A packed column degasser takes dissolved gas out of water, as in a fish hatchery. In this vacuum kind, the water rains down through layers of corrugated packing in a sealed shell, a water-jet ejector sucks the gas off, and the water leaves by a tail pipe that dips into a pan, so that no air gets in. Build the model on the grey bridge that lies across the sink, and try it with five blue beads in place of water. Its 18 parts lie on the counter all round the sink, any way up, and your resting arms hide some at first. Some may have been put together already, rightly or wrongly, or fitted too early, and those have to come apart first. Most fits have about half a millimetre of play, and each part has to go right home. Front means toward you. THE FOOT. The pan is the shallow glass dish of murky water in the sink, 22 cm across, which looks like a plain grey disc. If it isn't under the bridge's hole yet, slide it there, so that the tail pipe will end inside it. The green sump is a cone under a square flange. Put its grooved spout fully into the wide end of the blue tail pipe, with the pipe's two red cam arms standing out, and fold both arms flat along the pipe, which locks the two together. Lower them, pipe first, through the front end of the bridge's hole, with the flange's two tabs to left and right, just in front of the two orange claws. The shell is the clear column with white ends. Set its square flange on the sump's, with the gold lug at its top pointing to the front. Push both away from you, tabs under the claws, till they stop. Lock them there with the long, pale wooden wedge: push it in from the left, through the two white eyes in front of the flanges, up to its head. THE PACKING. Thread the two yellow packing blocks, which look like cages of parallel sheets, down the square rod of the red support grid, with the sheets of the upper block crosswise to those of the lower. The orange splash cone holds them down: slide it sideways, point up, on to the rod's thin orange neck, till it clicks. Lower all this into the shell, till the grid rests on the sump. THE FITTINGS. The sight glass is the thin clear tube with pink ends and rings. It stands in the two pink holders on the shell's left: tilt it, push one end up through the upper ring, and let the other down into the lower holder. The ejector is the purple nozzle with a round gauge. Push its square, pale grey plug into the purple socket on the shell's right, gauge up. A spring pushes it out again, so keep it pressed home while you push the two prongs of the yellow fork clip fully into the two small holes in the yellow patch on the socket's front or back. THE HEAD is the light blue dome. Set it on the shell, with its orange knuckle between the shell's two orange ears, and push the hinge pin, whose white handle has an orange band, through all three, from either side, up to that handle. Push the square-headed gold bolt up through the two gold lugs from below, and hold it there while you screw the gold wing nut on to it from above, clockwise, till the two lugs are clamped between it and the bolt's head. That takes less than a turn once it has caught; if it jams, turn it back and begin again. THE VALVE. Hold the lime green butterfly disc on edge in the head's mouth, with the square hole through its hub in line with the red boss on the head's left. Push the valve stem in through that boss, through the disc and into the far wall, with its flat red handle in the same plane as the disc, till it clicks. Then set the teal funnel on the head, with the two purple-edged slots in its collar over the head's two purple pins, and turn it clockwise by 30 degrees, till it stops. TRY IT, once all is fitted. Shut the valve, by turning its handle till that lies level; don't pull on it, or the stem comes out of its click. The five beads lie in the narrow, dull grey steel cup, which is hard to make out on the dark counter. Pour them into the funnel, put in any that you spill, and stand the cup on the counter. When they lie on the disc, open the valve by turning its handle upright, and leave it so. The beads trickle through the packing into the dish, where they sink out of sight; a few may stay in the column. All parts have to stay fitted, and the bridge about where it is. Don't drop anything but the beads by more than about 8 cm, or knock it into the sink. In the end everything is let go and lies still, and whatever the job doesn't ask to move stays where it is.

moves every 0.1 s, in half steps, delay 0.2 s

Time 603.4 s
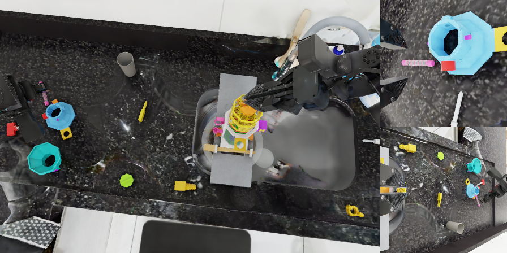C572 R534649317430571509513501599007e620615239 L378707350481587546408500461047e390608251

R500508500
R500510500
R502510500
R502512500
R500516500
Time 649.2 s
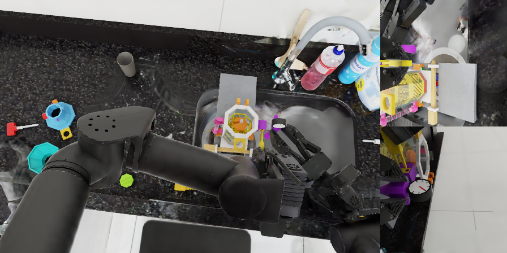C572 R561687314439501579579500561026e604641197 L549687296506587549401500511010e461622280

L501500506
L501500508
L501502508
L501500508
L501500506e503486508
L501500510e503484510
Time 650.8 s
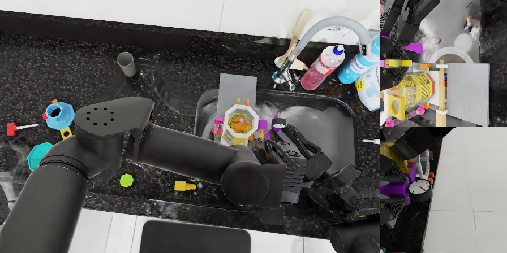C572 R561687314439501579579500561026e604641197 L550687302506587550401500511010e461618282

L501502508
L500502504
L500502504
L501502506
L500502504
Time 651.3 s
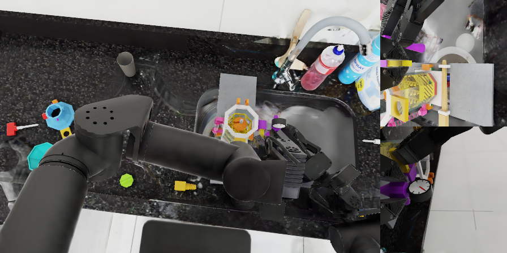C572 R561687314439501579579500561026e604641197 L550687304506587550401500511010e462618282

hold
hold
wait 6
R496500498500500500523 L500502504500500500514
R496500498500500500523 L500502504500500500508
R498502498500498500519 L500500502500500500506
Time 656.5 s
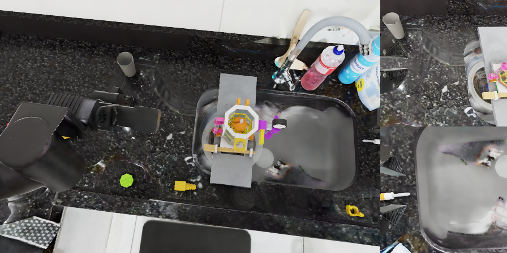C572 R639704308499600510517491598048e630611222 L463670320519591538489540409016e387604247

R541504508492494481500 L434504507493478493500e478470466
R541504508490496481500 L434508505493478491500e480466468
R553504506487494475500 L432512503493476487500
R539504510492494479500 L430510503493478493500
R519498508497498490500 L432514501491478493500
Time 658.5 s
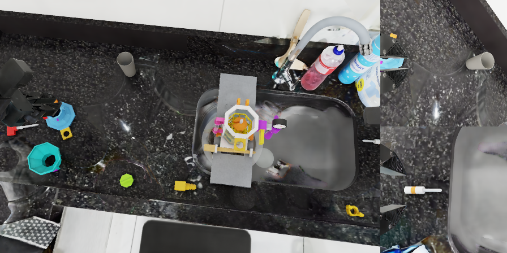C572 R654706310525597498507501600048e625613232 L405685330527587541568513428016e378576236

L475534493495488492500
L477530496495490492500
L477532494495490492500
L483526496497492494500
L488520497497494494500
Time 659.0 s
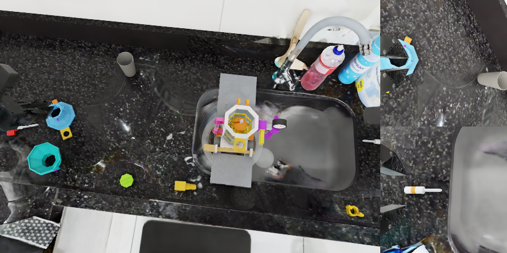C572 R654706310525597498507501600048e625613232 L396693330528587542577506437016e378584236

L491518495497494494500
L492516497498494496500
L492514497
L491514495498496496500
L492512499498496496500
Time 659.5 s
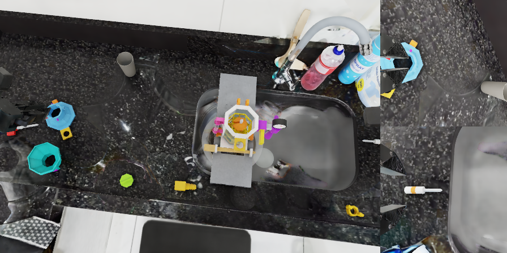C572 R654706310525597498507501600048e625613232 L393697331528586542581503441016e379588236

L496508498
L502504498
hold
hold
hold
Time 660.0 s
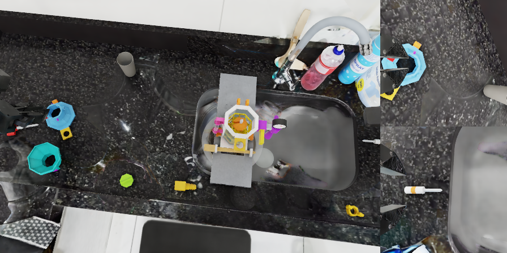C572 R654706310525597498507501600048e625613232 L391699330528586542582501443016e379590236

L502500498500500500540
L502500498500500500540
L502502498500500500537
L500502498500500500519
L500502498500500500509
hold
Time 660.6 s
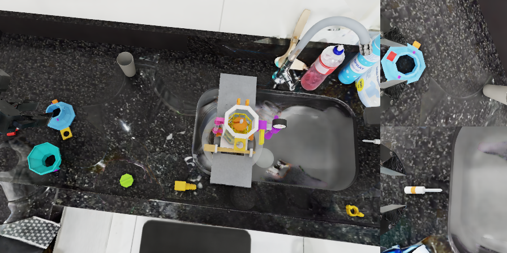C572 R654706310525597498507501600048e625613232 L392699330529586542582501442057e379590236

hold
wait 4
L507514507
L513526513
L517520512
L514512517
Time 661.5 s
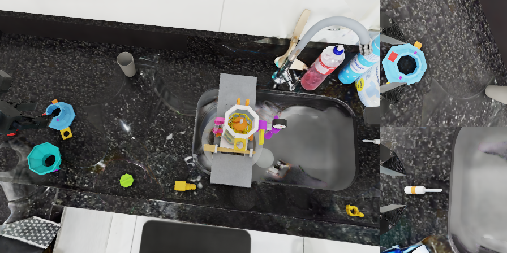C572 R654706310525597498507501600048e625613232 L392701330528587542582502442063e379592236

L508514515
L512516515
L509508511
L507508509
L505510508
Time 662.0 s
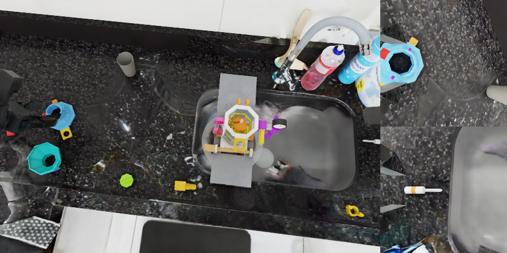C572 R654706310525597498507501600048e625613232 L394705333528586542582501442063e381599236

L507514507
L507514509
L507512507
L507506505
L504502502
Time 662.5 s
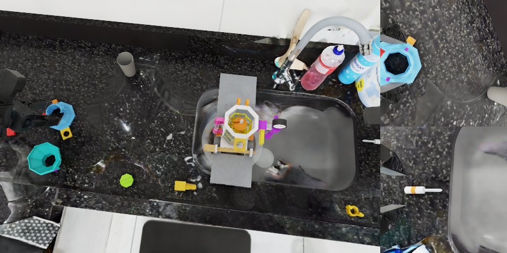C572 R654706310525597498507501600048e625613232 L395708334528586542582501443063e382602237

hold
hold
L502500502500500500472
L502500502500500500472
L502500502500500500478
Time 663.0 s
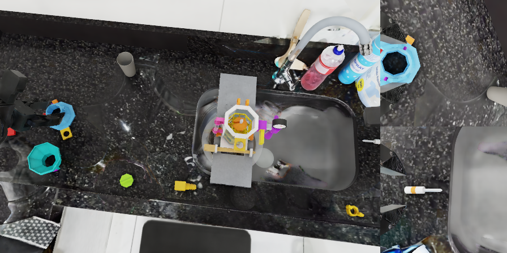C572 R654706310525597498507501600048e625613232 L395708335528586542582501443060e383603237

L502500502500500500485
L500500502500500500485
L500500502500500500485
hold
hold
hold
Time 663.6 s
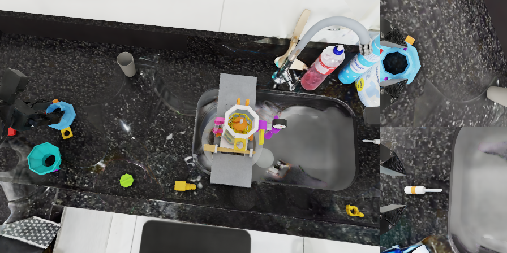C572 R654706310525597498507501600048e625613232 L395708335528586542582501443051e383603237

hold
L502472498
L504446498
L526442497500504502490
L550460493
L567472487500506500490
L567472487500508500490
L567474487500508500490
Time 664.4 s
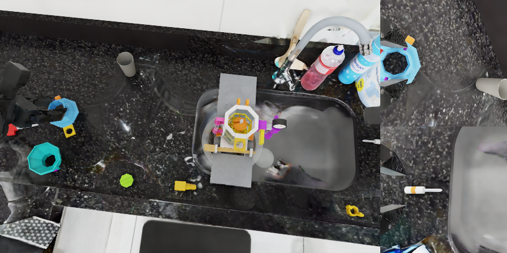C572 R654706310525597498507501600048e625613232 L401700334528586542582501442051e380596237

L571472488500506498490
L569472489500506500490
L570472493502506500490
L572470494502506500490
L574470492500508500490
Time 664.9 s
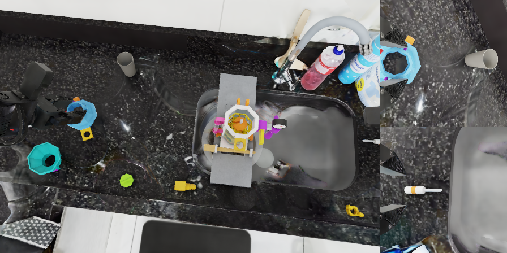C572 R654706310525597498507501600048e625613232 L420694330531587539578501438051e380592237

L578470494502508498490
L578470496502506496490
L578472492500506498490
L580470495502508498490
L582468497504508496490
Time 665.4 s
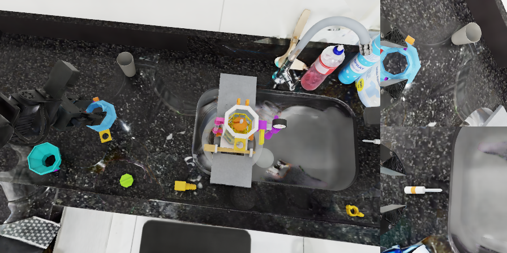C572 R654706310525597498507501600048e625613232 L436688327532587537575501434051e381595238

L578470496502508498490
L580472493502508498490e524550518
L582470497502508496490e526554521
L582472495502508496490
L582472495502508498490
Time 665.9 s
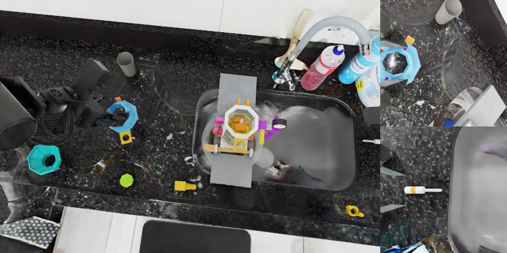C572 R654706310525597498507501600048e625613232 L454683325534587535571501429051e385604242

L584472495502510498490
L584474495502510496490
L582474497502510496490
L582476493500510498490
L584476495500512498490
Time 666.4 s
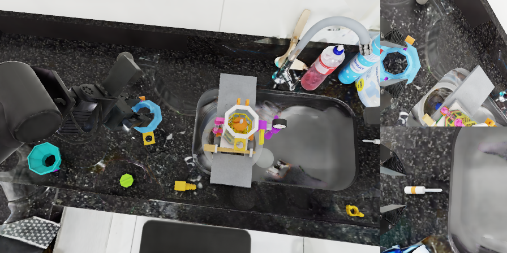C572 R654706310525597498507501600048e625613232 L472678323537587533566500425051e393614250

L584476497502512496490e540504550
L580476495502510498490e536494550
L572478496502510500490
L578476498500510498490
L580478493500510498490
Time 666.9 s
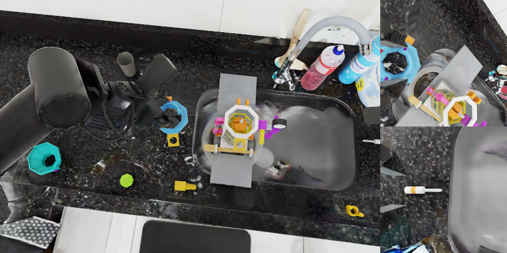C572 R654706310525597498507501600048e625613232 L489674321540587529560499420051e403618260

L582480495500512498490e546486549
L580480493500512498490e540474550
L570478498502510500490
L576476496502510500490
L580480491500510500490
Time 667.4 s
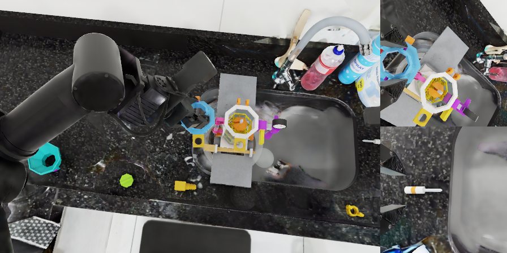C572 R654706310525597498507501600048e625613232 L509670319543587525552499414050e416618272

L580480491500510498490e549468543
L574482492500510498490e539458542
L558484498502510502490
L552484498500508500490
L544486495500506500490
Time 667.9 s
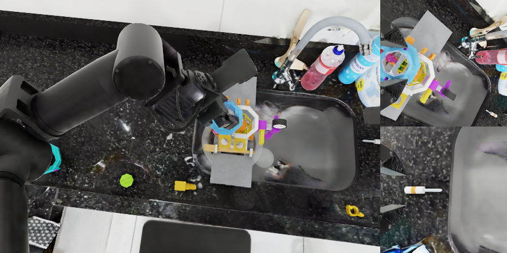C572 R654706310525597498507501600048e625613232 L527666318545587521544499410050e428613281

L534490496500504500490e516466520
L520494496e500464518
L504504504
L503512506500500500490
L508516499
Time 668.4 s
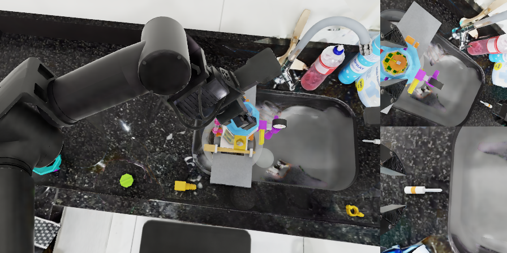C572 R654706310525597498507501600048e625613232 L536663316546587519541498409050e434608286

L512514497e501488506
L512514495500502500490e501486506
L504512500
L502508504
L504506500
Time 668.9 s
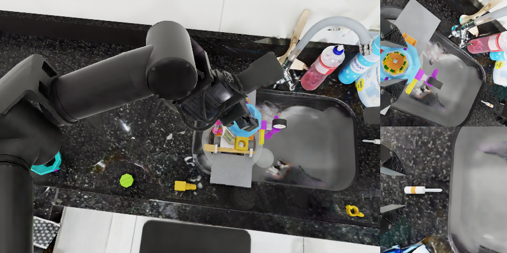C572 R654706310525597498507501600048e625613232 L538667316547587519540498408050e435607286

L504502498
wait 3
L498500498
L496500500
L496500500
hold
hold
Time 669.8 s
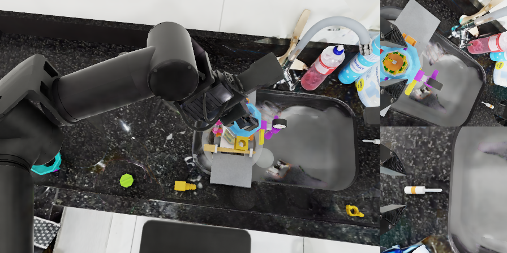C572 R654706310525597498507501600048e625613232 L538667317547587519540499408050e435607286

hold
hold
hold
L498498500500502500490
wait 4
L500500500
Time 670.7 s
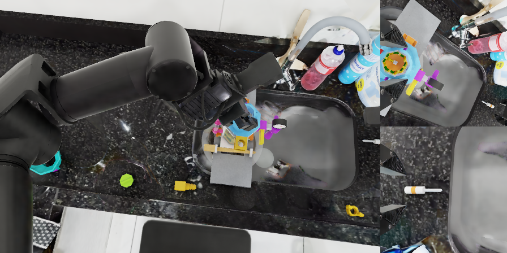C572 R654706310525597498507501600048e625613232 L538667317547586518539499408050e434607286

L500502500
L500504500
L500508498
L500508500
L502510498
L502510498
L500510498e496494502
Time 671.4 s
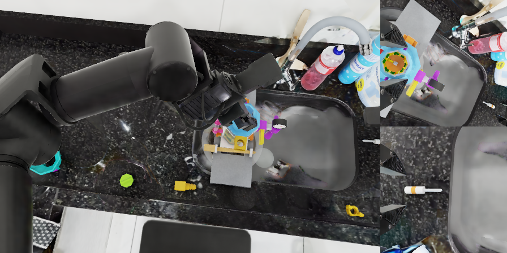C572 R654706310525597498507501600048e625613232 L538668317547587519539499408050e434607286

L500510498e496494502
L500508500
L500506500
L500506500
L500506500
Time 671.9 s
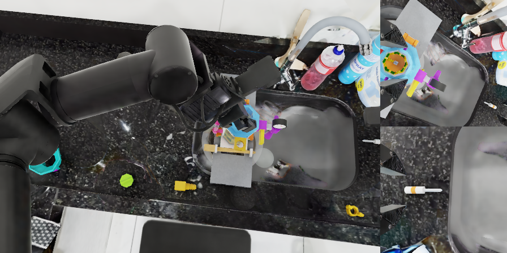C572 R654706310525597498507501600048e625613232 L538670317547587518539499408050e434606286

L500508498
L500506498
L500504498
hold
hold
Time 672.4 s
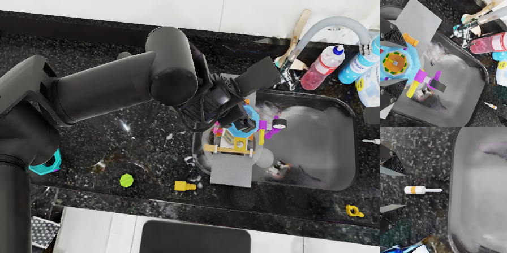C572 R654706310525597498507501600048e625613233 L538671317547587519539499408050e434607286

R504516500500500502480 L500502500500500500514
R508532497500502502480 L500502500502500500509
R504538498500502500484 L494488497500500500507
R500532500500500500494 L487476493
R500524500 L486470500
R500512500 L492478503
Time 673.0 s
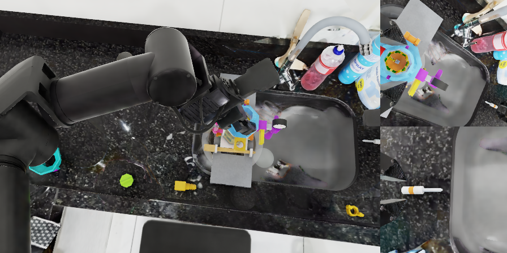C572 R656711310525597498508500600029e623614234 L537671316546587518539499408058e433607286

R498510500 L492482501
R498512502 L492482499
R498514500 L492480501
R498512500 L494482501
R500512502 L494482501
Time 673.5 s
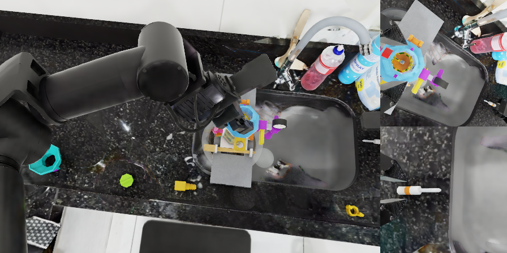C572 R657715310525597498508500600028e622615236 L535666315546587518539498408058e431605286

R500512502 L494482501
R498508502 L494486501
R496504500 L498492502e492486503
R496502500 L498496502e496486502
R496502500 L498496502
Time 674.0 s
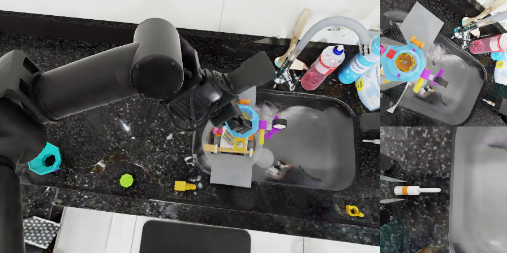C572 R658717310525597498508500600028e620616237 L533663315547587518539498408058e429603286

L500496500
hold
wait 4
R498502500500500500472
R498502500500500500472
R500500500500500500481
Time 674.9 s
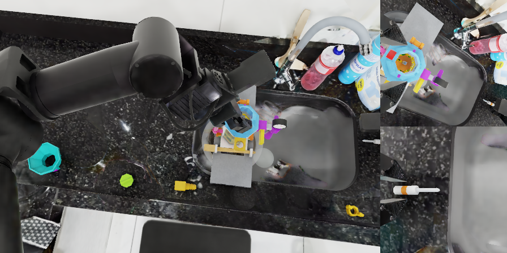C572 R657717310525597498508500600024e620616237 L533663315547587519539499408058e429602287

R500500500500500500487
R500500500500500500487
R500500500500500500487
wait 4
R498478500 L482514480499506510500
R494458501 L463530460498510518500
R498450502 L463532456498512520500
R473460507 L465530459498512520500
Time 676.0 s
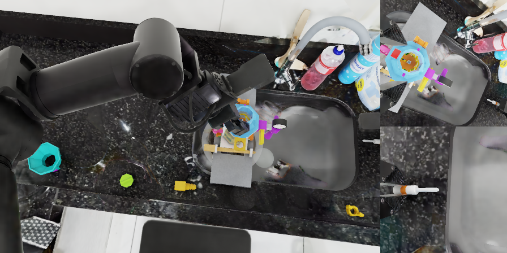C572 R656715310524597498507501600014e621616236 L531664312543589517537500407058e429601287

R447468512 L465528459498512520500
R431474513 L465530457496512521500e507472511
R461482508 L479520472497508512500e503468510
R461482508 L476518478499508512500
R447478510500504498490 L469524469500510516500
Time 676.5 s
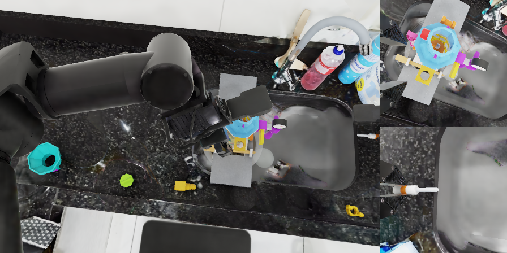C572 R646706312524597498508500600014e624614232 L522672301529595511528503404058e431599288

R429474516 L463534460498512520500
R449484512 L479522472498510514500e513476511
R453484509 L477522476498510514500e515470510
R445480510 L469526477500510518500
R425478516 L466534465498512520500
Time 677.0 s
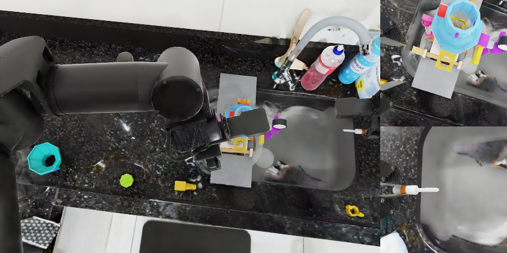C572 R634702314525597498509500600014e623616233 L515678294518598507520503402058e433595290

R451482513 L477524476499508512500
R451480515 L478526478497508512500e521480508
R445476514 L471532473498510518500e531476511
R426472518502500502490 L465536474500514522500
R451480513 L480524482500510514500
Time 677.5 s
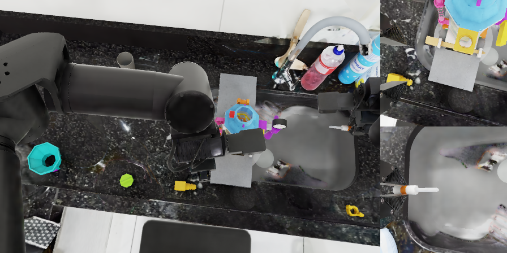C572 R622698315526597497510501600014e620618235 L509685288506600504513504401058e437592291

R451480515 L480528482498508514500
R443476514500502498490e486490534 L473536477496510517500e541492506
R426472518e482488540 L468544467496512521500e549494505
R453478515 L478526486501510514500
R455478515 L482526484500508514500
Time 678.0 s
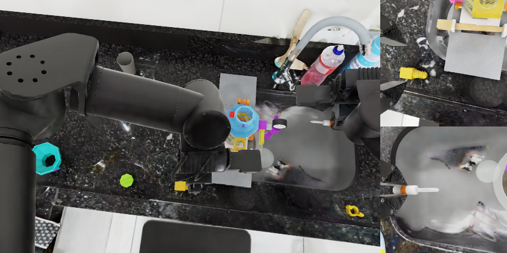C572 R607694318525597496511501599014e616619240 L502693281491600502503503400058e446591293

R445476514 L474534479498510516500
R426472520502500502490e475484545 L469542469496512521500
R451480515e488476536 L480530478498508514500e540506498
R458474517 L495514488499504506500e524494499
R445474516500502498490
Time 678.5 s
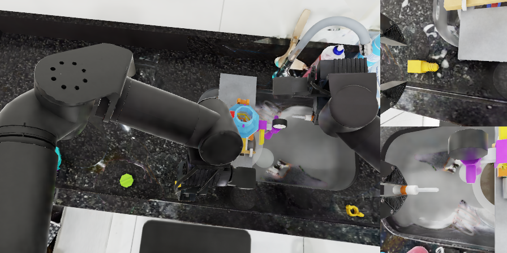C572 R591688321525597496511501599014e611617249 L495701276476597503494502400058e455593293

R427472518
R453480515e480472536
R455480515e482466538
R454472517
R445474516
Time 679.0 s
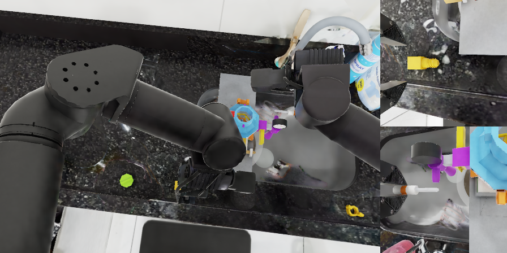C572 R578684323525597496512501599014e605614257 L494702275474597503492501400058e458593292

R457480513
R475486509e485472526
R479492508e484472524
R481494512
R479496510502502498490
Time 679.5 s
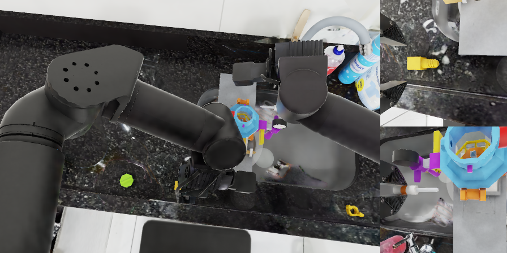C572 R568681325525597496512501599014e599609264 L494702275474597503492501400058e458593292

R485498506
R485498506e490476517 Le502490502
R487498505e492470519 Le502490502
R489490511
R487494507
